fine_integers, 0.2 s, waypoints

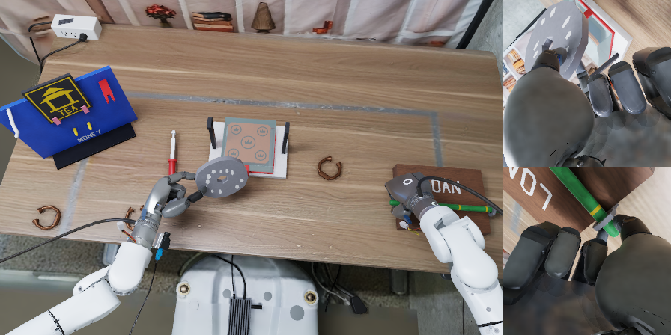R 444 -379 45, -1 -26 -97, -100 3 0, 11, tips -55 -154 228, -55 -174 228, -28 -136 138, -7 -141 132, 7 -153 121. L 440 120 124, 31 -91 -28, 82 41 -41, 11, tips -60 156 217, -60 177 218, -32 148 126, -15 158 120, 5 161 111. Camera 110 -17 1036, 39 2 -92, 5 -100 0
44409,-37903,4462,20483,-21084,2647,1075,-5513,-15390,22776,-5500,-17380,22785,-2821,-13630,13775,-680,-14080,13239,681,-15259,12065,43980,12026,12442,7872,18651,-11279,1093,-5954,15636,21723,-6035,17744,21761,-3178,14844,12572,-1537,15755,12012,479,16146,11098

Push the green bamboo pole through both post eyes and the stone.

44516,-35927,4572,20483,-21102,2636,0,-5512,-15387,22778,-5496,-17371,22782,-2821,-13630,13774,-680,-14081,13239,681,-15259,12065,47089,11432,14307,10438,17932,-9407,0,-5952,15636,21723,-6035,17746,21762,-3178,14844,12572,-1538,15756,12010,479,16146,11098
